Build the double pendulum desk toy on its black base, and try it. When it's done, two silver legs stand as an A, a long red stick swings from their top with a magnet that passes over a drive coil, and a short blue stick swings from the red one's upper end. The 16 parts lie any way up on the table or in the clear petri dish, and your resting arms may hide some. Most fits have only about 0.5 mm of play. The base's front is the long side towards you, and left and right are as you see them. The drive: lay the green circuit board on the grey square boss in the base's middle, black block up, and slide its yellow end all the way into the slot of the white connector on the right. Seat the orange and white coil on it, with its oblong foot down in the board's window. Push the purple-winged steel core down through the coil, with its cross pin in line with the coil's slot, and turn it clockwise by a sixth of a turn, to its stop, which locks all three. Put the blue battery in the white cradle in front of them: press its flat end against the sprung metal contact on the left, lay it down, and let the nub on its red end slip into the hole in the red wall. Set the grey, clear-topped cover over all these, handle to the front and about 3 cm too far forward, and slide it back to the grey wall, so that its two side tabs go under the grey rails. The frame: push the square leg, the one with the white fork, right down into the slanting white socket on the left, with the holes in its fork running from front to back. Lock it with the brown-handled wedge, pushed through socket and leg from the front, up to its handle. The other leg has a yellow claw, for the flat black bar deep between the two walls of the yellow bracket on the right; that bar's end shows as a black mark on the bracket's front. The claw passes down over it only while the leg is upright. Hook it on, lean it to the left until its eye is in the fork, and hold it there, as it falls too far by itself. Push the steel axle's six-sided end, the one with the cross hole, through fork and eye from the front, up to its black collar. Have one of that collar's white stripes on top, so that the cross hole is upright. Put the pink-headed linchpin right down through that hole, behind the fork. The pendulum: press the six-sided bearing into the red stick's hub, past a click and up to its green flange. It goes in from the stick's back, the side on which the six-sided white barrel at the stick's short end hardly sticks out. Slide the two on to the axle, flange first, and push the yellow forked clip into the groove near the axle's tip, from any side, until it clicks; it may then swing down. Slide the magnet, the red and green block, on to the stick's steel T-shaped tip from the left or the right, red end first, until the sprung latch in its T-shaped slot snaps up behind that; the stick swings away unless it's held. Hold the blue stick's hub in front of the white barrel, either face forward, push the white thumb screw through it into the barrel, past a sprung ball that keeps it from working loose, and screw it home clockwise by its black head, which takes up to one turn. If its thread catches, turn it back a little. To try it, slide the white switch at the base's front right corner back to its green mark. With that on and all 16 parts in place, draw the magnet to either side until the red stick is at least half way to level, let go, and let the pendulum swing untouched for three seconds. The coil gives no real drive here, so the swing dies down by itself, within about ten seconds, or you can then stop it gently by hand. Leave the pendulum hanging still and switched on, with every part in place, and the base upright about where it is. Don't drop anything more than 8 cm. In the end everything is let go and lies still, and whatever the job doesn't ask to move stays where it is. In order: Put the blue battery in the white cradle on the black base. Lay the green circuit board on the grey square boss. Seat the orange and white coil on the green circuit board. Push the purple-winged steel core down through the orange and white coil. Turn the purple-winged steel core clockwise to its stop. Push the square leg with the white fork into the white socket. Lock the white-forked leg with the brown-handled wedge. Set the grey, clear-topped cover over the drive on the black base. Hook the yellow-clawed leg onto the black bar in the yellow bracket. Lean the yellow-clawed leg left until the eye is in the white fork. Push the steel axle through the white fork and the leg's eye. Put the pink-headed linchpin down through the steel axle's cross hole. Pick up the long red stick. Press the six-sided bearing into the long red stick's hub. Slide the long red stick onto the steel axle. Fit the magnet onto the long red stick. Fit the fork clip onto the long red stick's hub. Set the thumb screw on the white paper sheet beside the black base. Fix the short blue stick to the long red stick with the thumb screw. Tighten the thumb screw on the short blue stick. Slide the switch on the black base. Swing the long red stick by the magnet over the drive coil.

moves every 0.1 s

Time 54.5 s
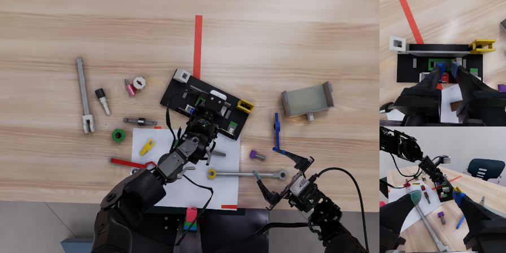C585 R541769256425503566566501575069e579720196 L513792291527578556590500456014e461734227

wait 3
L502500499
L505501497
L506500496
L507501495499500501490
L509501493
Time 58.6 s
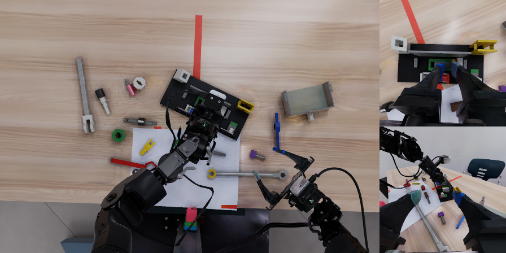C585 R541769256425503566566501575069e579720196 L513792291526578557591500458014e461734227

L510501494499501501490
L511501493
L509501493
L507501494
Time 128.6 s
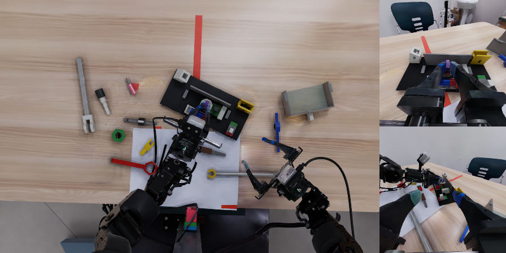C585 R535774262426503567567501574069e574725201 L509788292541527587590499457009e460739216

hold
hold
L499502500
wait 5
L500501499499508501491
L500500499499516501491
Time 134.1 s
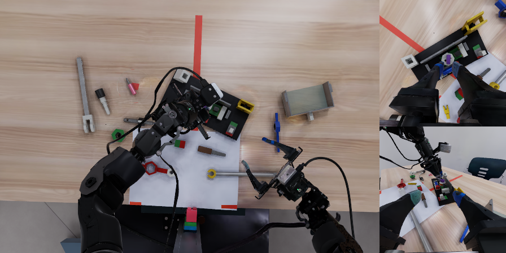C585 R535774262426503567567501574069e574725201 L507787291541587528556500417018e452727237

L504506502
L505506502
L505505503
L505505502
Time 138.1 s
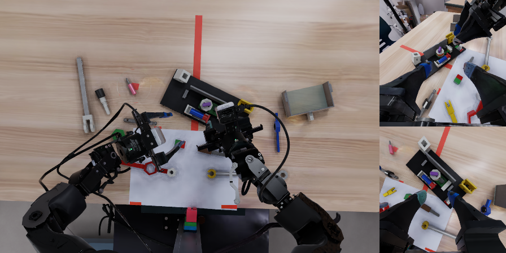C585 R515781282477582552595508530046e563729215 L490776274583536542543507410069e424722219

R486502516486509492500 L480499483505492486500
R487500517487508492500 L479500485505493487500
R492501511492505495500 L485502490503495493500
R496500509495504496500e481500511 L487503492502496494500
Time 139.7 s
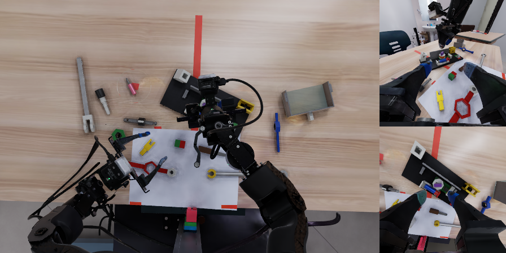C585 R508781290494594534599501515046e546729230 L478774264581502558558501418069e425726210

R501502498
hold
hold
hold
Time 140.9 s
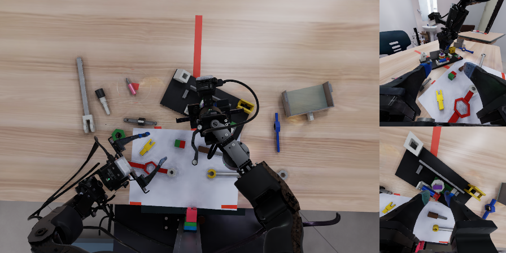C585 R508787290495594534599499517031e543730229 L478774264581502558558501419069e425726209

R499506504
R500505505
R501504506
R500504507
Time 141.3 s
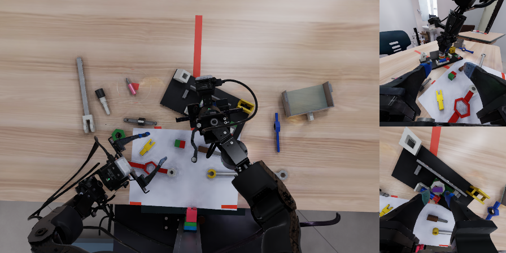C585 R508791291495594534599499517031e541729230 L478774264581502558558501419069e425726209

R500502505
R501500502500501501468
R501499502500501501468
R501499502501500500479
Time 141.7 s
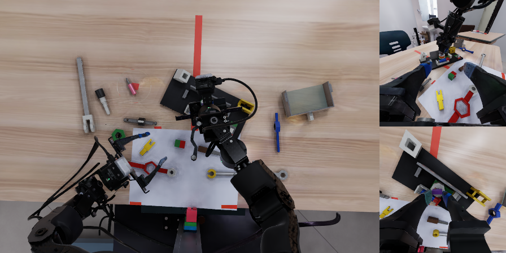C585 R508791292495594534599500516021e540729230 L478774264581502558558501419069e425726209

R500499501501500500479
R500499502500500500479
R501499502
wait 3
R500499501500504500490
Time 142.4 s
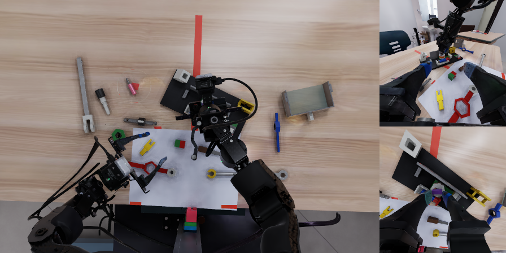C585 R508791292495594534599500516021e540729230 L478774264581502558558501419069e425726209

R500498501500508500490
R500499500500509500490
R500499501501509500490
R501500500500509500490
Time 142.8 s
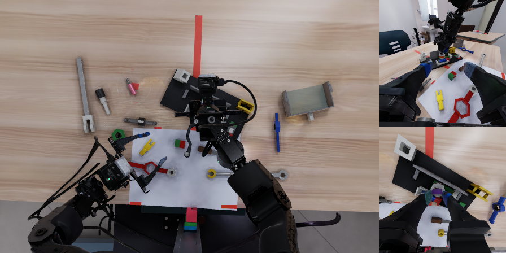C585 R508791292498594534600500505021e538729230 L478774264581502558558501419069e425726209

R501500500500509500490
R501500500500509499490
R502500500500509499490
R502500500500508500490
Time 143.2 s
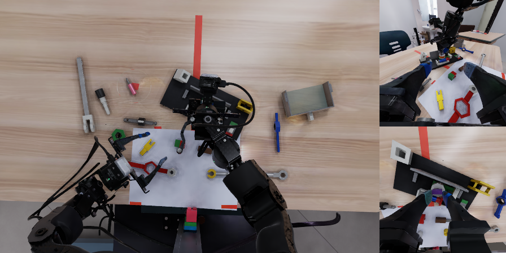C585 R508791292503594533600500492021e536729230 L478774264581502558558501419069e425726209

R502500500501509500490
R502500500501506499490
R500500500500500500490
R500500500500500500490
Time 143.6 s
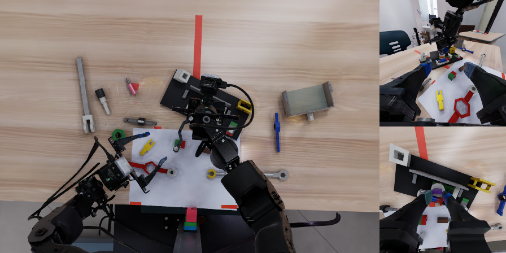C585 R508791292505594534599500487021e535729230 L478774264581502558558501419069e425726209

hold
hold
L492502505498495501479
L484505510495491502479
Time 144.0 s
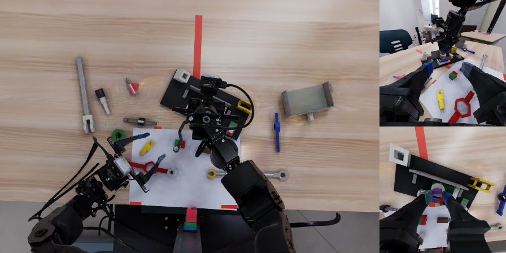C585 R508791292505594534599500487021e535729230 L477775265579503561561499421055e425726209

R501500500500501500514 L477508513491487504488
R500500500500500500509 L471510516490485505500
R500487496500500500506 L471509516490485505500
R499474491 L471509517490485505500
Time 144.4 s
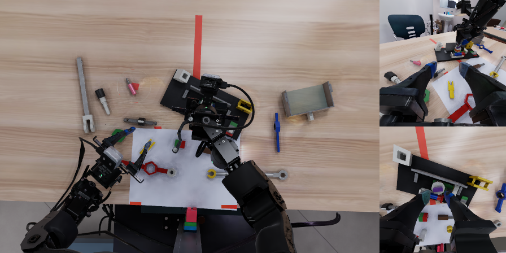C585 R508789291505594533599500486030e536729230 L468778271566515574575493435049e423724207

R501470489506496502540 L470508517490485505500
R502474484508493504540 L471509516490485505500
R510487483511491505525 L471509516490485505500
R511494486514489506506e521515456 L471509516490485505500
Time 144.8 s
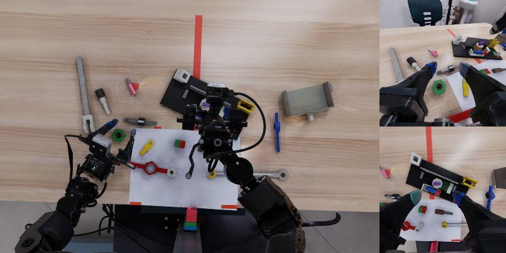C585 R511777287496588548600506497069e546734220 L455783279544532584590489457049e421722206

R512500483514488506500e517513451 L470508517490485506500
R512501482514489506500 L471507517490485506500
R514500484514489506500 L471506518490485505500
R513500484514489505500 L471505520491485505500
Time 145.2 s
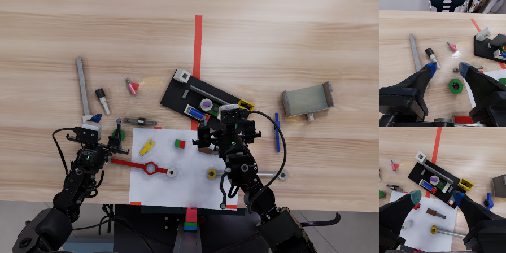C585 R516777282480574564598513516069e555736203 L443788284522549585598490480049e420722207

R514500483514489505500 L470505521491484505500e505504506
R513501482514488505500 L470506520491484504500e507506508
R514502483514489505500 L472507519491484504500
R513502483513489505500 L472507519491484505500
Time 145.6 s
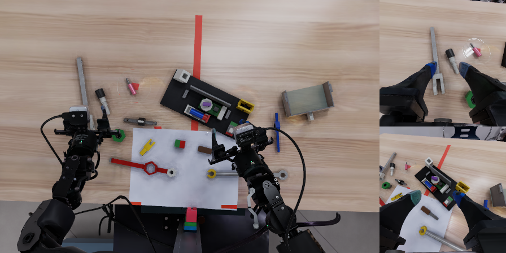C585 R520775277463555575592515535069e564732192 L431791291499561579600496504049e423724210

R515504483512489505500 L476505518492486504500
R516504483512489505500 L479504515493488503500
R516504483512489504500 L487501509496493501500
R516504483513489504500 L495499504
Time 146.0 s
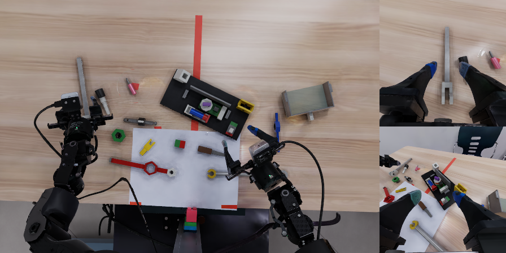C585 R525774273448537577585513551069e570727189 L425793295487567573599500517049e425725215

R516505482513489504500 L499499502
R515506482511490504500
R509506489505494502500
R508504493506495502500
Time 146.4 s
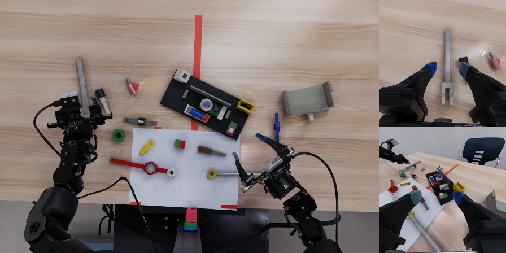C585 R531776266438522575578509562069e572726189 L424792296487567573599500517049e425725215

R507500493508493503500
R509504492506495502500
R506502493505495502500
R505502494504495502500
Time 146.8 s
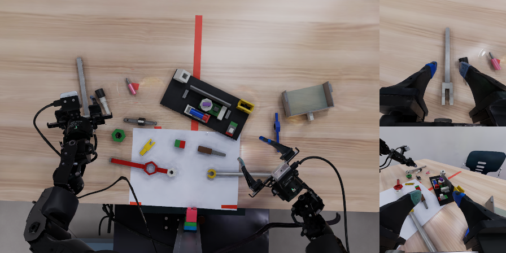C585 R534774264430509570571503570069e572727193 L424792296487567573598500517049e425725215

R505502495504496502500
R505502494504496502500
R504502494504496502500
R502502497
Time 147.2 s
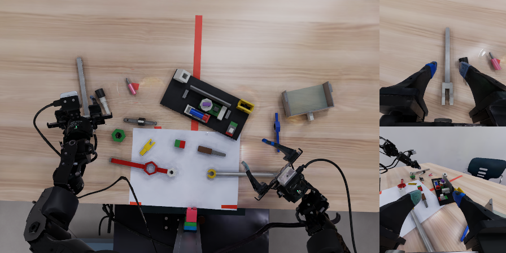C585 R535774262426503567567500574069e571728196 L424792296487567573598500517049e425725215

R500502499
hold
hold
hold
L499507506500500500473
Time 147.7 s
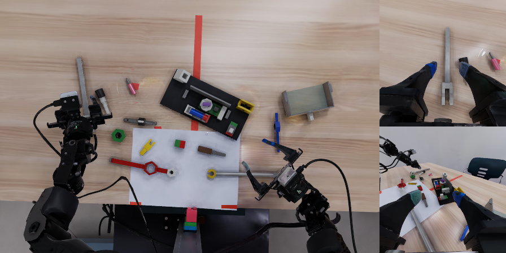C585 R535774262426503567567500574069e571728197 L424793296487567573598500518043e426725216

L499511511500500499473
L499510509500500500485
L497508507
L497507507
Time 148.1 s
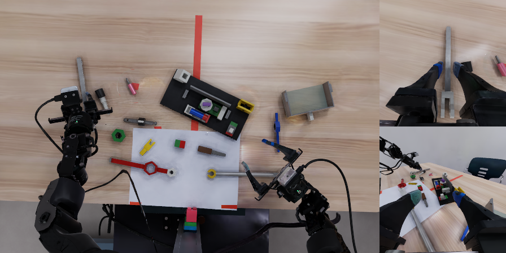C585 R535774261426503567567501574069e571728197 L424797299487568572598499519022e430727220

L498506507
L498504505
L498504504
L499504505
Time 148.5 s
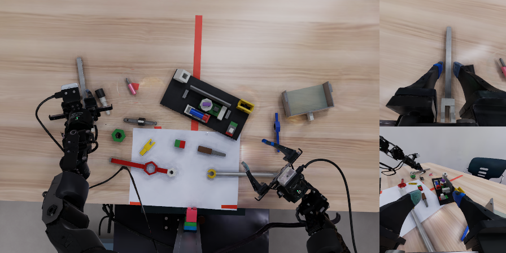C585 R535774261426503567567501574069e571728197 L423799302487568572598499519022e433727224

L499505506
L499504505
L498502502500500500478
L498500501500500500478
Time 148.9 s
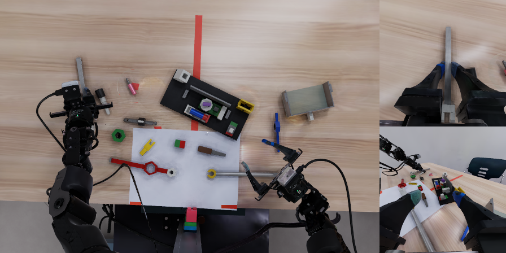C585 R535774261426503567567501574069e571728197 L423800303487568572598499519012e437728228

L499500500501501500488
L500500500501501501488
L500500500500500501488
hold
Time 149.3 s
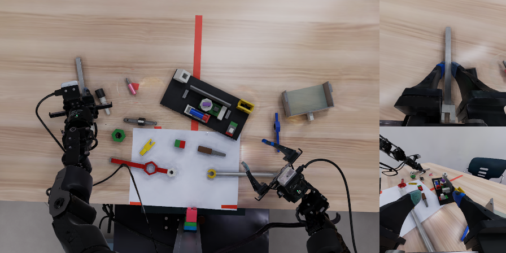C585 R535774261426503567567501574069e571728197 L423800303487568572598499518012e437728228

hold
hold
hold
R494497500505500498476 L504487498500500498490
R487493499510499496476 L508475497499500496490
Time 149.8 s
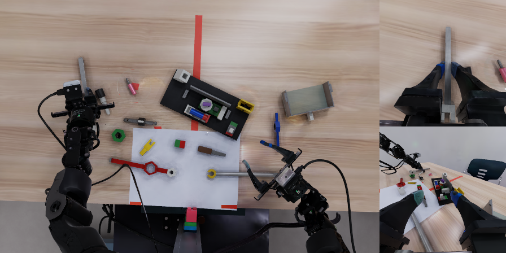C585 R534774262426502567567495574052e570728196 L425798303489569571598498518012e434727225

R482490497513498495487 L515470494499501491490
R480489496515498494500 L523473491499501487490
R485493495511499496500 L521482491498501489490
R485493496511499497500 L521483491498500489490
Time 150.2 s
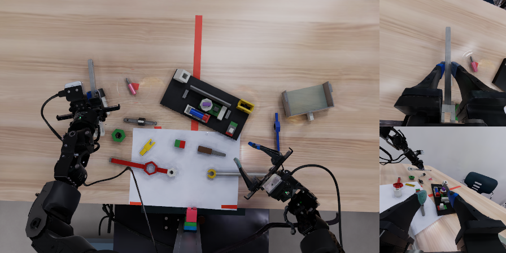C585 R527770261424494565564476573045e569729196 L434789299501572570597482517012e426725217

R482492496513499495500 L522481489497499487490
R484493496510499496500 L518484491498500489490e497502486
R485492496510499496500 L518484492498500489490e501505485
R483492495513498495500 L524483489497499486490
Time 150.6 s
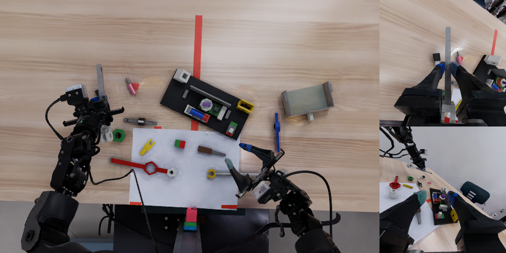C585 R521766260422488562560459569045e568730195 L442783295512574566592467520012e424725212

R485493496511498497500 L524485491498501488490
R485493497511499496500 L522485491498501489490
R483491497514499494500 L521483489497499487490e506508486
R485491497511499496500 L518485492498500490490e510511486
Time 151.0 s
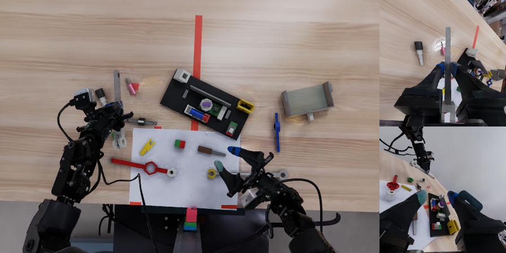C585 R515764259420484557556445562045e566731195 L452778291525574563587454520012e424726208

R486492498511499496500 L521484492498499488490
R483491498514499495500 L525482489497499485490
R485491499511499497500 L520485491498500489490
R485490499511499496500 L521486491498500489490e515512489
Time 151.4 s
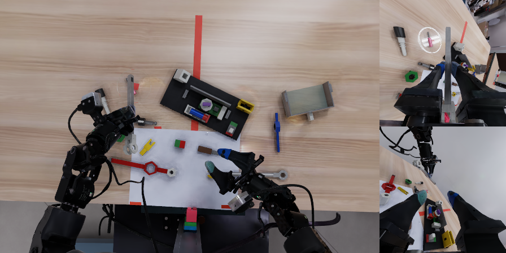C585 R508760257417479552550431552045e565732196 L462772287538571560577440522012e427729204

R483490498514499494500 L526483489496500486490e520515487
R486491499511499497500 L522485491497499487490
R485490501511499497500 L520484492498499488490
R481490500514499495500 L524483489497500486490
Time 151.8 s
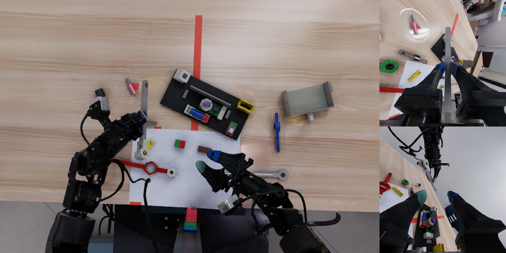C585 R501757256414477546544419540045e563733197 L471766283550565557564428526012e433733201

R484490500511499497500 L522485490498501489490e521511491
R485492504506500499500e490505499 L517487492498500491490e525512491
R485493506504501499500e489505499 L518486493498498488490
R486492507 L516488492498499490490
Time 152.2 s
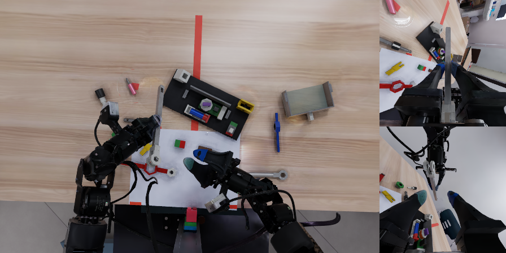C585 R494754258414475543541415533045e560734197 L480761279560559555553420528012e441736198

R490495505502500499500 L513490493498500492490
R494497503 L507494497499500496490e519506497
R498497502 L505495497499500496490e523507497
L507493497499499494490
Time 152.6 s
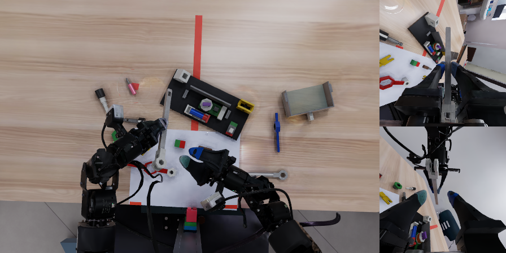C585 R492753259413475543540414532045e559735198 L484759277564556553547417530012e447738197

L505494497500499496490
Re495502496 L505495497499500497490
Re494502495 L505496498499500497490e515503499
L506495498500500496490e517503498
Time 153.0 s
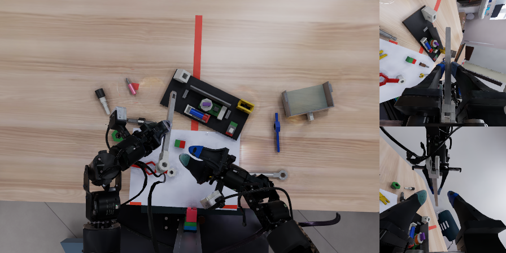C585 R492752259413474543541414531045e558735198 L486758276566554552544416532012e450739196

R500502498 L506494498500499495490
L502496499
L500498499
hold
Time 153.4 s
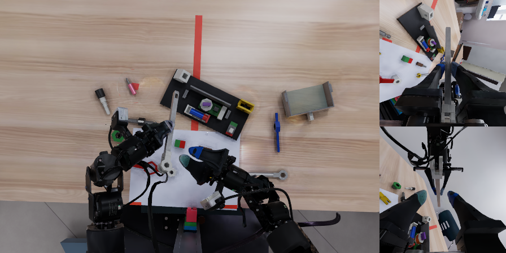C585 R492753259413475543541414531045e558735197 L487757276567552553542415531012e453740196

hold
hold
hold
hold
